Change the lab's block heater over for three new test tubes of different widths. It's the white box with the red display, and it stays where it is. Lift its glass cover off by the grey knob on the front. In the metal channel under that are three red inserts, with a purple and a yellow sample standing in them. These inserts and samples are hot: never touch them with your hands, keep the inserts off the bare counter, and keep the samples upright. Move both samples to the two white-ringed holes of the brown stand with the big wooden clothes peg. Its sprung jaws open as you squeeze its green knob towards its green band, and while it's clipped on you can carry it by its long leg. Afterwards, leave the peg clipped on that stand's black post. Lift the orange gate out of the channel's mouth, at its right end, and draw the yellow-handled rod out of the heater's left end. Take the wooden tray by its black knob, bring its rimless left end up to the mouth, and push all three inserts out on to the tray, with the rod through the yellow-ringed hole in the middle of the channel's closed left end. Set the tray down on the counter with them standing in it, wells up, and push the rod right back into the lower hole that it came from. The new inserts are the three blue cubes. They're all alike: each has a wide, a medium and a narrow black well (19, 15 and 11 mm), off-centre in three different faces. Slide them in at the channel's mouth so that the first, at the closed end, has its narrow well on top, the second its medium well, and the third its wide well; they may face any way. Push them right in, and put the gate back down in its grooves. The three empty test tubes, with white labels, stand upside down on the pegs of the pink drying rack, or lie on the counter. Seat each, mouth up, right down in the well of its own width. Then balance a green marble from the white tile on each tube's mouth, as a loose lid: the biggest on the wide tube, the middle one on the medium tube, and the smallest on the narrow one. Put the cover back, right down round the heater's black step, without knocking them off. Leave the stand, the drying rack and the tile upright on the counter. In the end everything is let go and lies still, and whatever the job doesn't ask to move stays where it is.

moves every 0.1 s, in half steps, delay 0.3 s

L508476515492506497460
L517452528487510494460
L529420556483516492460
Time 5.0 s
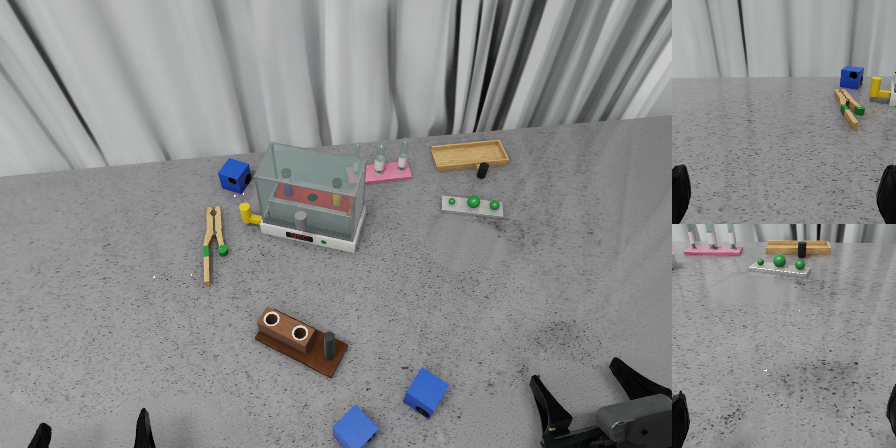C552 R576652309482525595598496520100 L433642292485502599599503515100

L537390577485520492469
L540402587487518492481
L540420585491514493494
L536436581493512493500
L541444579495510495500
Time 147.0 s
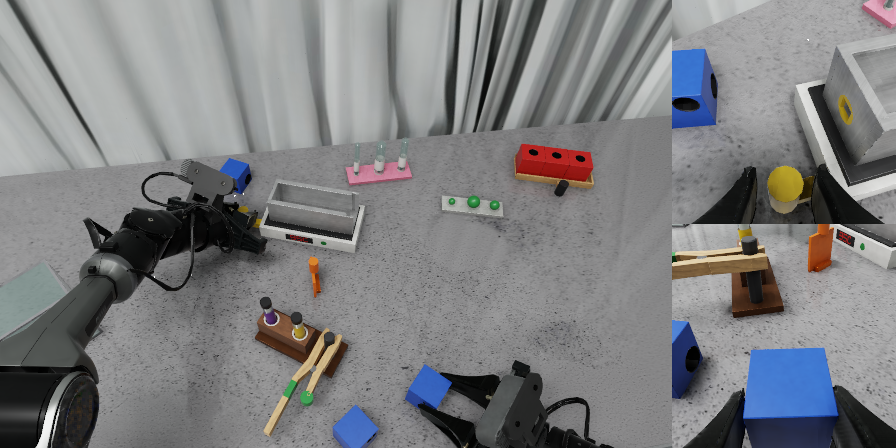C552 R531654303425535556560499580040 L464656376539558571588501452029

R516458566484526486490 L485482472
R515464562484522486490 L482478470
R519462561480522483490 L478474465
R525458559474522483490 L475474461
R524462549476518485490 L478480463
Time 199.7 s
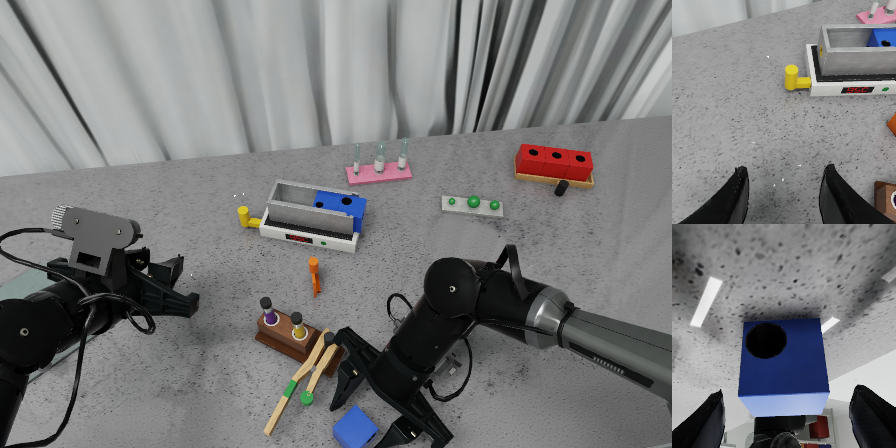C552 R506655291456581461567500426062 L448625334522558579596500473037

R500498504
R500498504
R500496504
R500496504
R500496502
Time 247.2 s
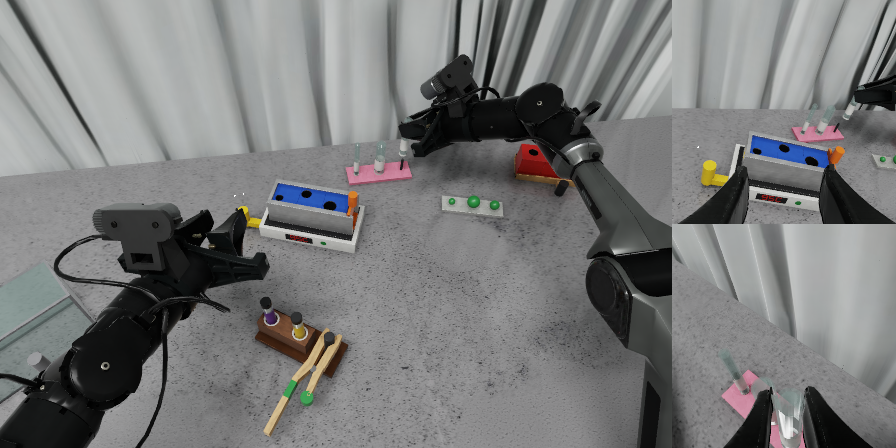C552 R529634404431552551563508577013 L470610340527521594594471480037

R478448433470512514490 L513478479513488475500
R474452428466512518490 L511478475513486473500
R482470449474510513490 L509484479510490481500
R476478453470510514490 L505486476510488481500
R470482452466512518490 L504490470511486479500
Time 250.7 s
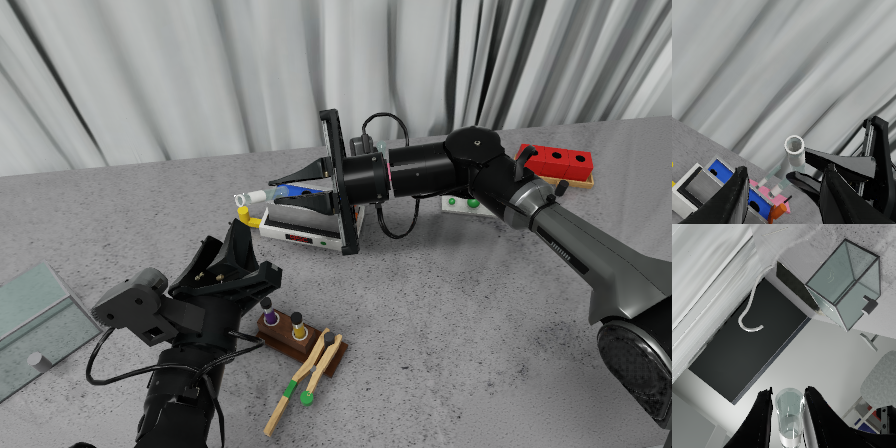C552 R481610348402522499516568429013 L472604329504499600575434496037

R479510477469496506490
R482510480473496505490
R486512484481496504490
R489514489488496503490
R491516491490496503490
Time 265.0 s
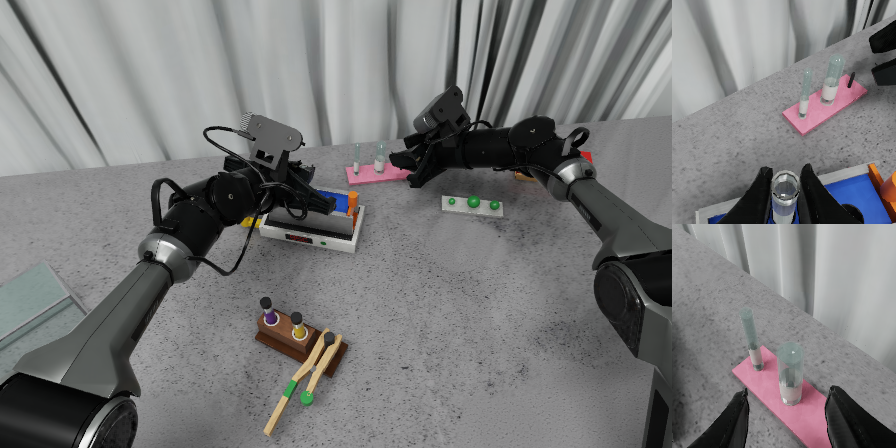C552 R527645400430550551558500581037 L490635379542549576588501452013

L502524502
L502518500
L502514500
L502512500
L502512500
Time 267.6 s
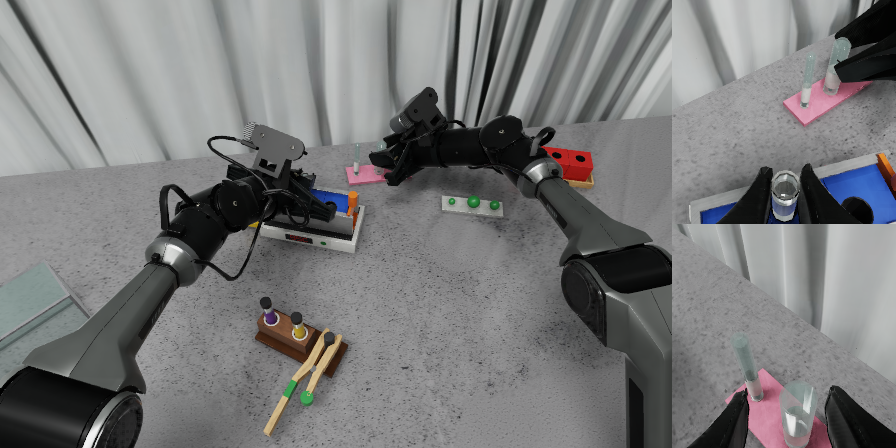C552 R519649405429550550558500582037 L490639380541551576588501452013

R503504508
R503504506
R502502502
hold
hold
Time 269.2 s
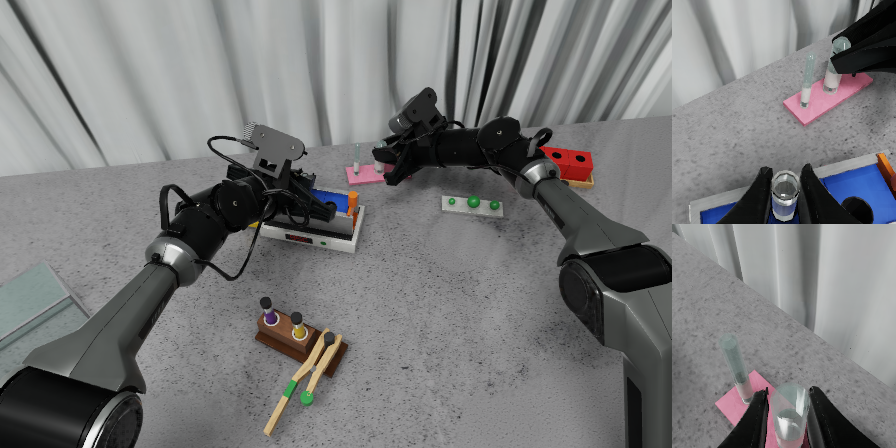C552 R520650406430550551558498581017 L490639380541551576588501452013

hold
R500490498 L500500500500500500514
R500482498 L500500500500500500511
R500462498 L500500500500500500508
R498444498
R498426498 L495482489
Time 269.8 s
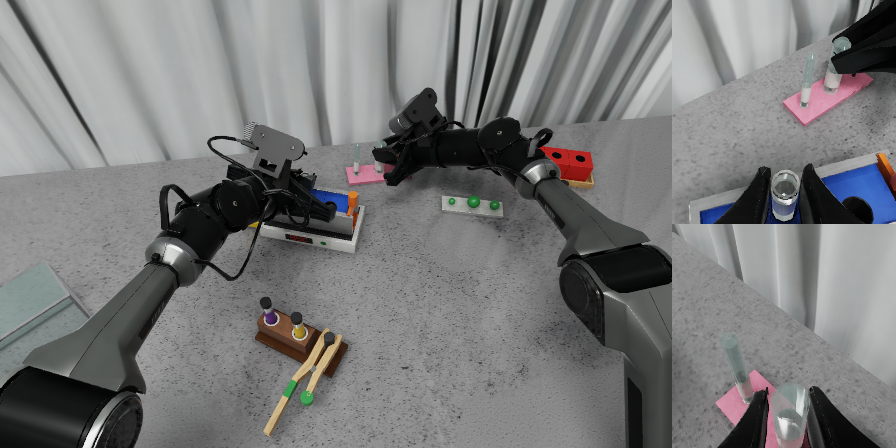C552 R520650406430550551559499581017 L490639380541551576588500452019

R500418498 L489466478
R500440498 L484452470
R502462500 L482444466
R503464494497506508490 L492450465497500492513
R501452490490510515490 L502462466492498485513
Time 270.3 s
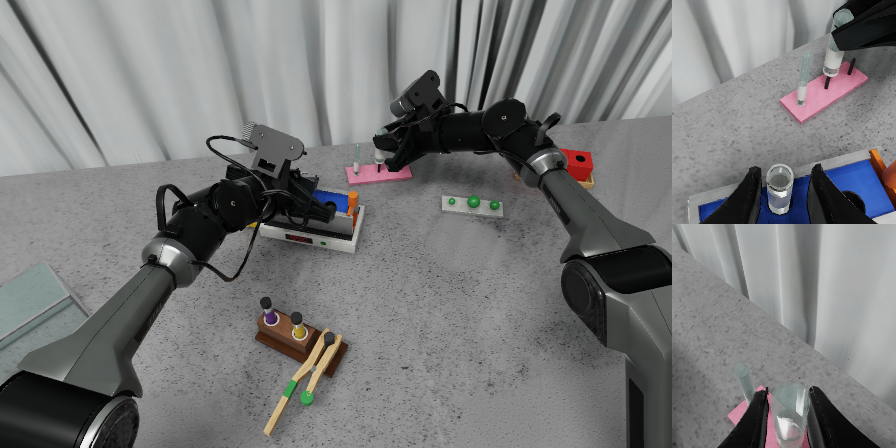C552 R519640406430551550558500581017 L490636377542551575587500451024

R500434480483516526490 L515464458487496472506
R499422474478518534490 L522460448482494464500
R497424471473522537490 L529454443479494457500
R497430471471524537490 L533450442479494455500
R497444473470526535490 L536452440477494455500
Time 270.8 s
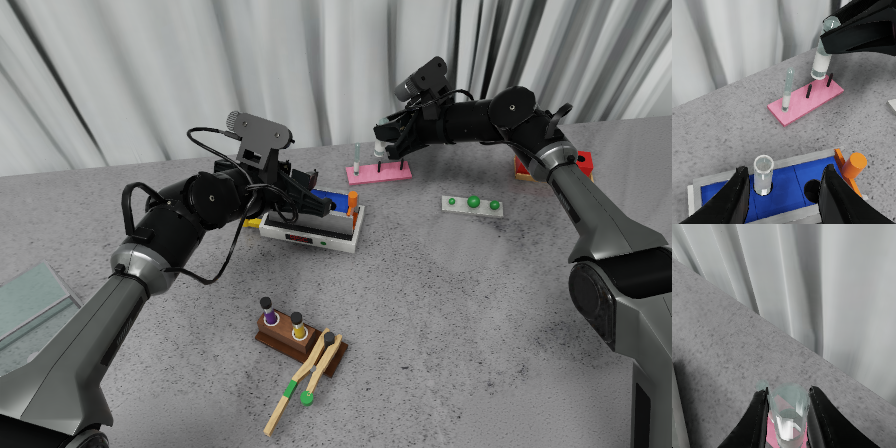C552 R519634403429549550562510578017 L489627371545550574588491453036

R495452477470526535490 L540454438477496455500
R492460479472528533490 L540456438475496455500
R494466481472530533490 L540458438475496455500
R494470483472532533490 L540460438475498455500
R494474485472532533490 L542460439475498455500
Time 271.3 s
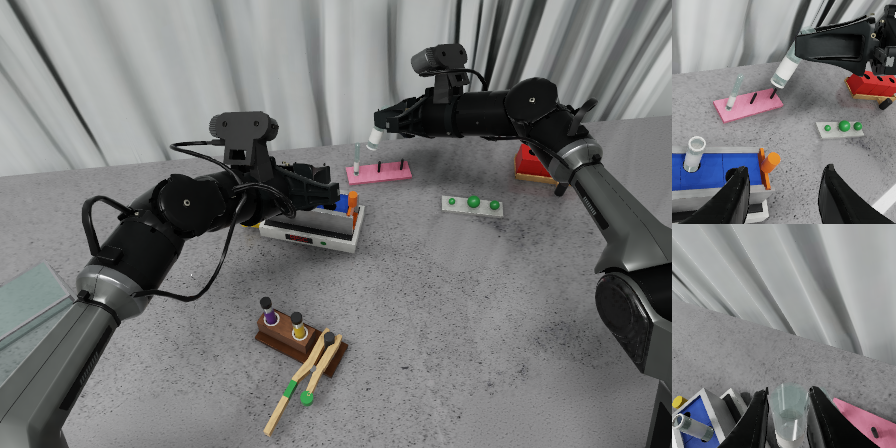C552 R517622395427543552568542560017 L495614359555543571582457462036

R494480485472532531490 L542462439475498455500
R494484485472532531490 L542462439474498452500
R496488485472534529490 L531480459480498467500
R495490487472534529490 L520496482486500482500
R497494488472534529490 L510510499491500493500
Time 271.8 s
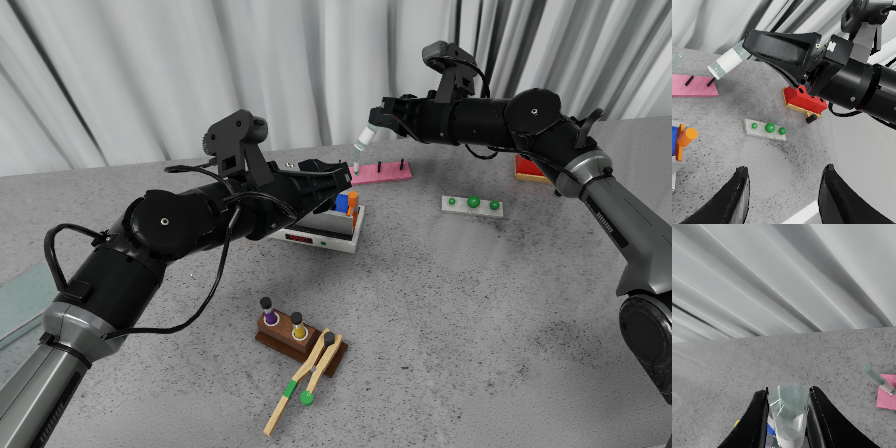C552 R515617389429541558567566535017 L502602346564534569566430473036

R499498490475534527490 L510518503492500497500
R501502490475534525490 L510516503494500497500
R501504490475534523490 L510516503494502497500
R503506488477532523490 L508516503
R503506488479532524490 L506514503
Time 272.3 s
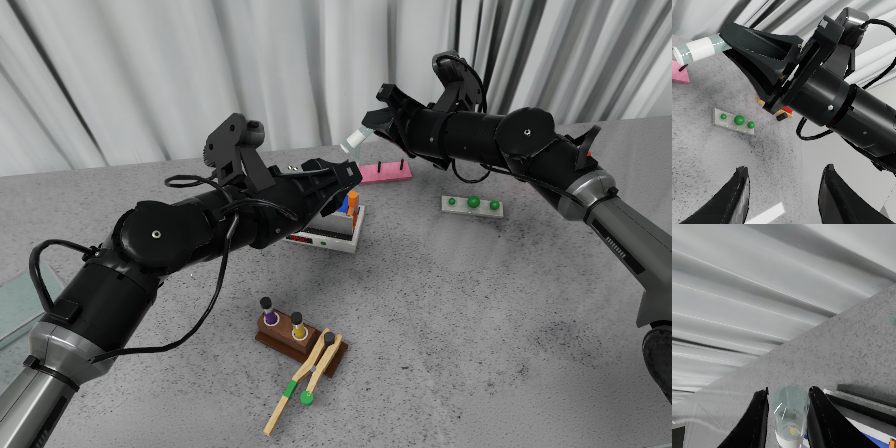C552 R512615383434539564554584504017 L503599344566531568561425476036

R506506487483534526490 L504512502
R508504487485534526490 L502508500
R510502487486534529490 L502504498
R512502485486532529490
R512500485488532529490
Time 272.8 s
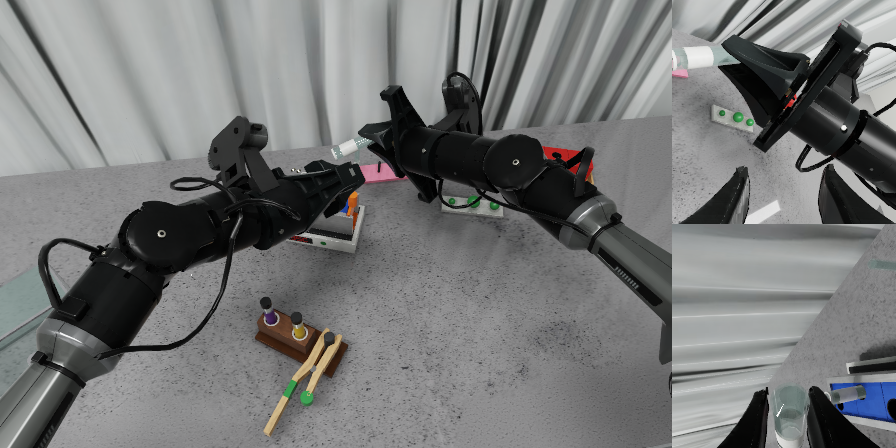C552 R511615376439540568536591479017 L504601344566532568560423477036

R512500485490530529490
R512498483492530529490
R512498483492528531490
R514496484494528534490
R514496484494526535490
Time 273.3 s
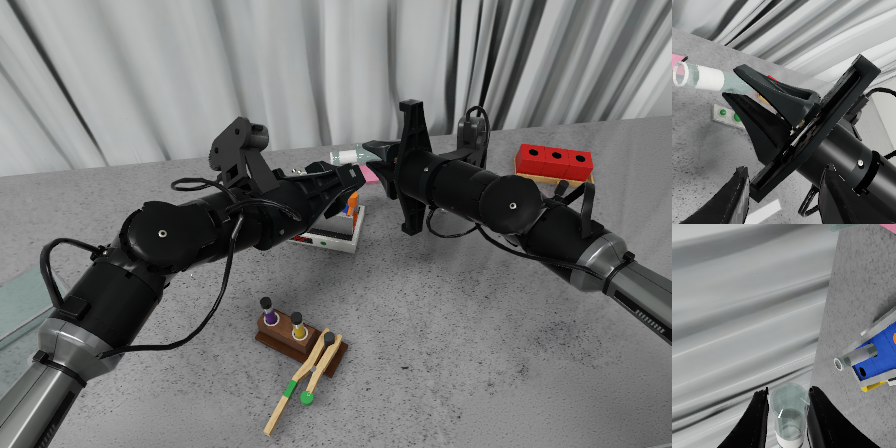C552 R512615368444537574506591459017 L504601344566532567560424477036

R514496482496524536490
R512496481496522536490
R511494479500520534490
R511492479502518534490
R510490481502516532490
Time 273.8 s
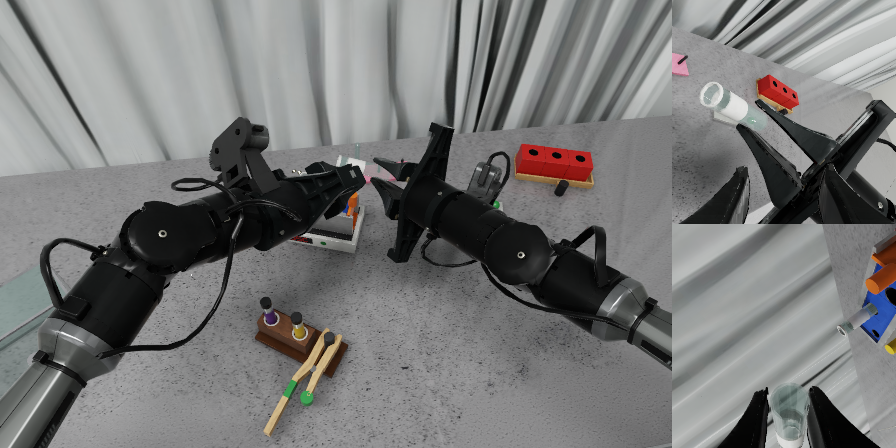C552 R514614359447530580469580449017 L504601344567532567560424477036

R508488487505512529490
R505488493508510521490
R502492502511506509490
R499492506513504506490
R497494506514504504490
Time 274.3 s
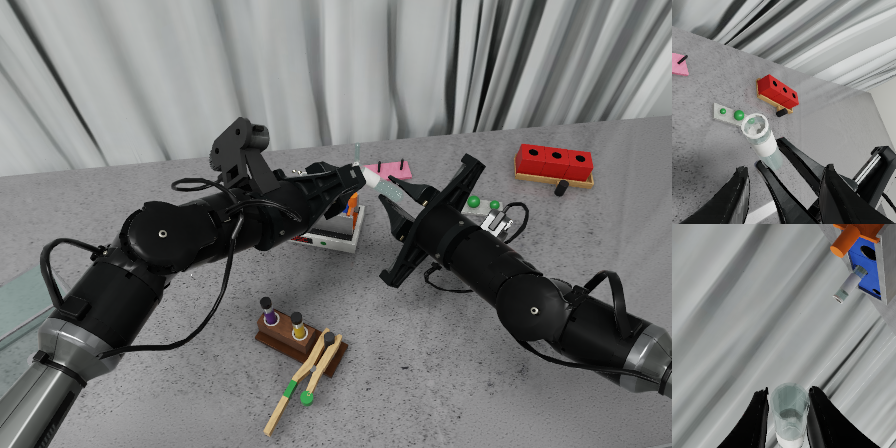C552 R516613351449524582444564447017 L504601344567532567560424477036

R498492504513504506490
R498492502511504505490
R498490502511504505490
R495492505514504504490
R495494511514504500490
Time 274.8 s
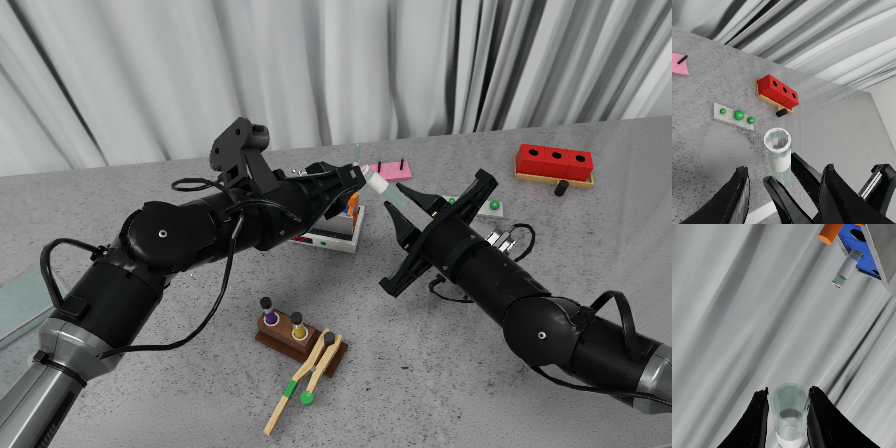C552 R518612348449520584435555447017 L504601344567532567560424477036

R494496517515502496490
R492494519515502492490
R492494519515500490490
R492494519516502488490
R492496517513500490490
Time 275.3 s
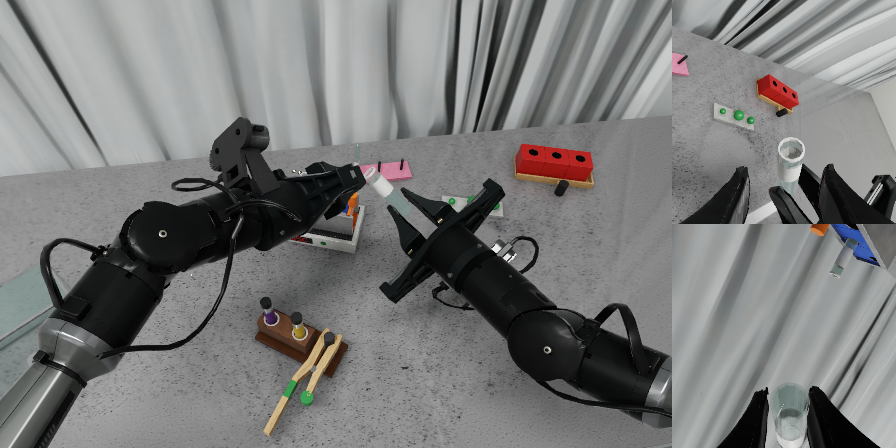C552 R518612346449517584431549447017 L504601344567532567560424477036

R492496513511500491490
R495494507509500495490
R497494506
R500496502
hold
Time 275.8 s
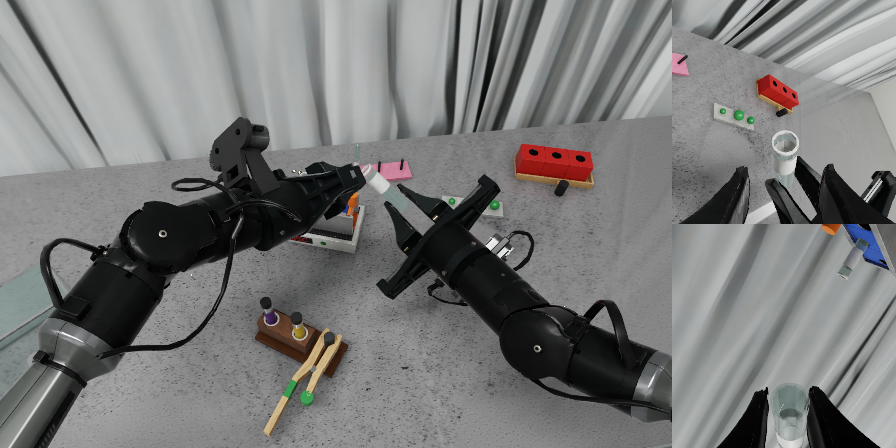C552 R518612348450515585433555451017 L504601344567532567560424477036

hold
hold
L510504513
L519506523
L525506527
L515498524
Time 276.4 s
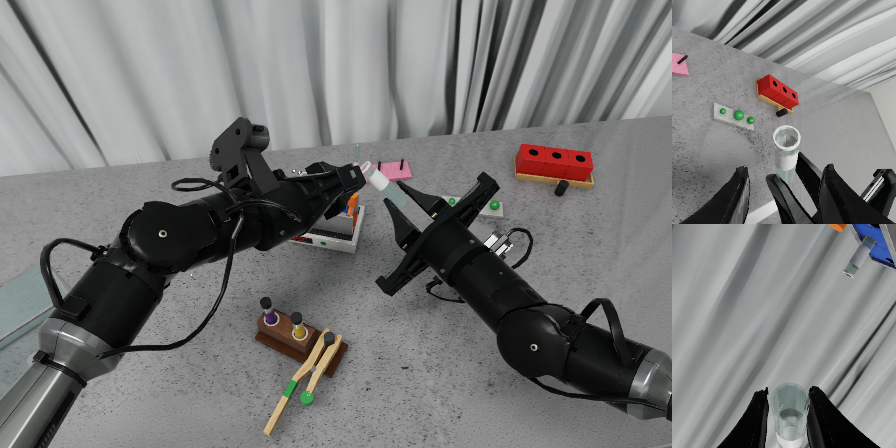C552 R518611349450514585433556452017 L505601344567533567560424477036

L511492522
L509490521504496500500
L509490521506496501500
L509490521506496501500
L508490521506496501500
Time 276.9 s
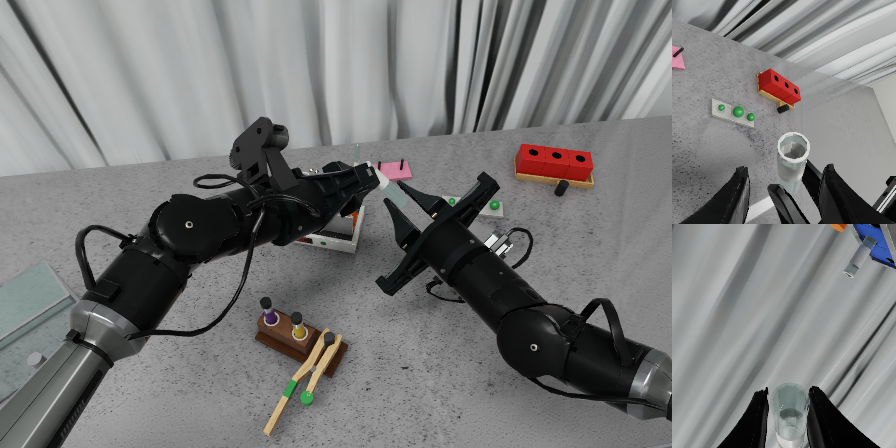C552 R518611348450514585433556452017 L509604347568534565560423478036

L508490521
L506488519
L500486514
L497482510506498499500
L495480507506498499500
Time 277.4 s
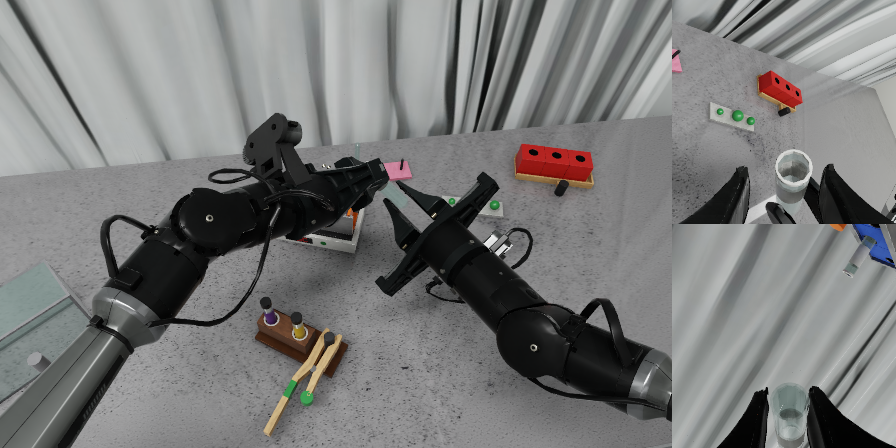C552 R517611348450514585433556452017 L512606350567535566561424478036

L495480507506498499500
L495480507506498499500
L493484505
L493492505
L495494505
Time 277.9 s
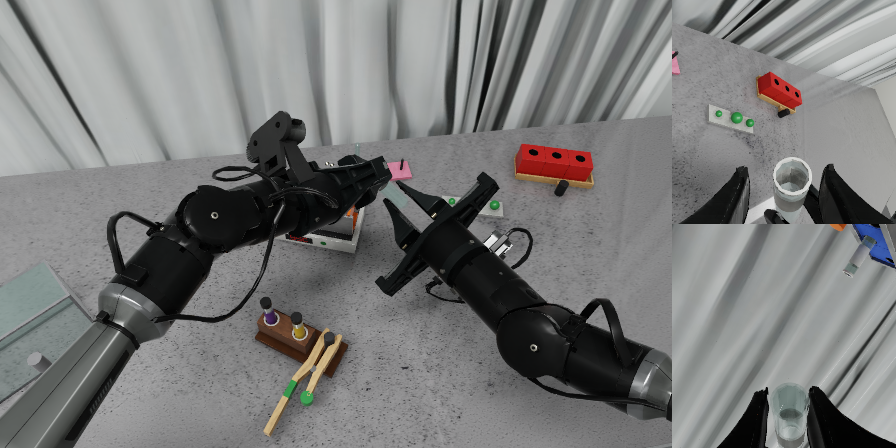C552 R517611348450514585433556452017 L512606351567534566561424477036

L498496502
hold
hold
hold
L500500500500500500463
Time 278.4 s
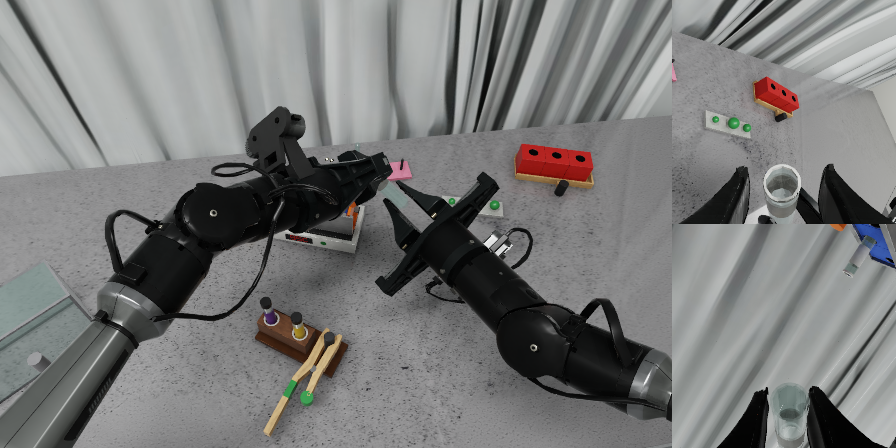C552 R517611348450514585433556452017 L512604351567533566561424476036

L500500500500500500463
L500500500500500500479
L498500500500500500483
L500500500500500500483
L500500498500500500483
